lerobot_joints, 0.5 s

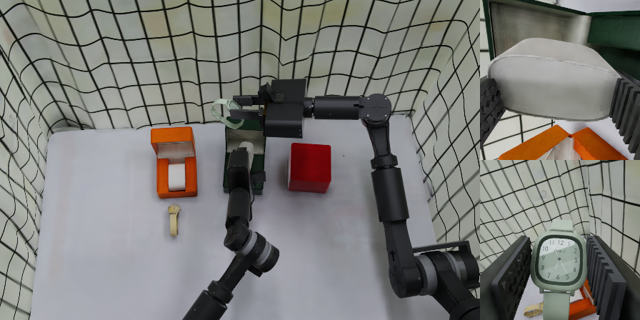R joints 145 -96 -87 -54 71 79 -54, 644 -6 327, 22 96 -16, 93 -26 -27, 34. L joints 53 109 128 67 -157 60 45, 613 -14 121, 82 -15 -55, -56 -2 -83, 60. Camera 77 54 1232, 44 -5 -90, -11 -99 0
{"right_j1.pos": 144.6, "right_j2.pos": -96.0, "right_j3.pos": -87.5, "right_j4.pos": -53.5, "right_j5.pos": 70.9, "right_j6.pos": 79.4, "right_j7.pos": -53.5, "right_grip.pos": 43, "left_j1.pos": 52.6, "left_j2.pos": 109.0, "left_j3.pos": 128.4, "left_j4.pos": 66.6, "left_j5.pos": -157.5, "left_j6.pos": 59.7, "left_j7.pos": 44.8, "left_grip.pos": 75}

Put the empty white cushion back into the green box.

{"right_j1.pos": 144.6, "right_j2.pos": -96.0, "right_j3.pos": -87.5, "right_j4.pos": -53.5, "right_j5.pos": 70.9, "right_j6.pos": 79.4, "right_j7.pos": -53.5, "right_grip.pos": 0, "left_j1.pos": 51.1, "left_j2.pos": 109.5, "left_j3.pos": 128.9, "left_j4.pos": 63.3, "left_j5.pos": -158.0, "left_j6.pos": 60.1, "left_j7.pos": 49.1, "left_grip.pos": 23}
